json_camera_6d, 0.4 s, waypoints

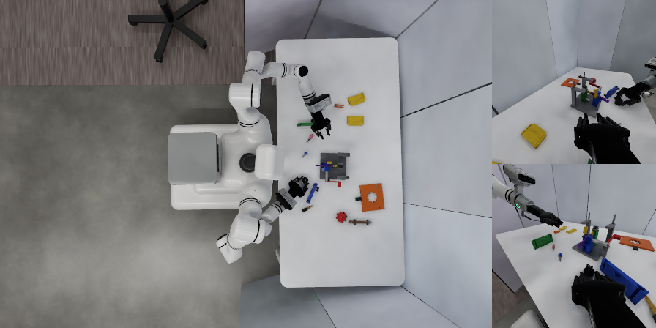R 270 85 1986, 65 -56 52, 66 75 -3, 33. L 357 -132 1911, 41 79 44, -88 47 -2, 21. Camera 2007, 0 -3 -100
{"right": {"position": [0.270, 0.085, 1.986], "rotation": [0.370, -0.361, -0.856, 0.663, 0.748, -0.029], "gripper": 0.033}, "left": {"position": [0.357, -0.132, 1.911], "rotation": [0.221, 0.386, -0.896, -0.883, 0.470, -0.016], "gripper": 0.021}}

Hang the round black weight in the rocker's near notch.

{"right": {"position": [0.268, 0.084, 1.987], "rotation": [0.371, -0.357, -0.857, 0.662, 0.749, -0.025], "gripper": 0.020}, "left": {"position": [0.357, -0.132, 1.911], "rotation": [0.222, 0.386, -0.895, -0.883, 0.470, -0.016], "gripper": 0.022}}
